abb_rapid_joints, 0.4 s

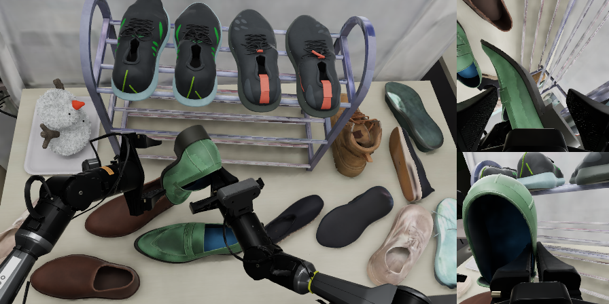R joints 52 80 -39 52 -44 -34, 324 -46 293, 93 37 -8, 36 -92 -13, 6. L joints -22 82 -67 -34 40 -86, 327 78 292, 48 -59 -65, 83 7 55, 99. Camera -3 6 1046, 43 -10 -90, -5 -99 9
T_ROB_R: MoveAbsJ [52.4,80.5,-39.3,51.8,-43.8,-34.4], vmax, fine, tool0;
T_ROB_R: g_MoveTo 5.8;
T_ROB_L: MoveAbsJ [-22.3,81.8,-66.5,-34.2,39.8,-85.5], vmax, fine, tool0;
T_ROB_L: g_MoveTo 99.5;

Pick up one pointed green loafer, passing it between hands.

T_ROB_R: MoveAbsJ [55.7,83.4,-40.3,53.8,-54.7,-31.3], vmax, fine, tool0;
T_ROB_R: g_MoveTo 0.0;
T_ROB_L: MoveAbsJ [-20.7,81.2,-63.9,-43.2,40.7,-90.7], vmax, fine, tool0;
T_ROB_L: g_MoveTo 99.7;
